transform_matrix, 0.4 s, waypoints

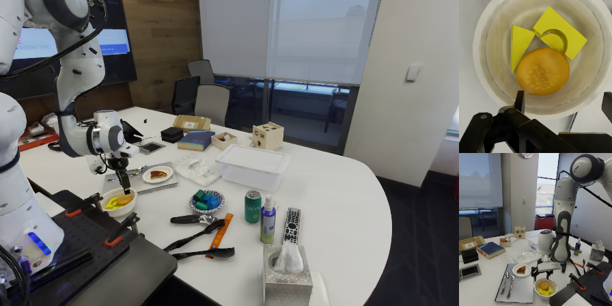R 363 185 78, -3 2 -100, 38 93 1, 84. Camera -61 -624 649, 75 48 -46, 52 -85 -2
matrix: -0.925 0.380 -0.027 0.363 0.379 0.925 0.021 0.185 0.033 0.009 -0.999 0.078; gripper: 0.084

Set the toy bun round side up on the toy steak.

matrix: -0.928 0.373 0.000 0.339 0.373 0.928 0.002 0.179 0.001 0.002 -1.000 0.086
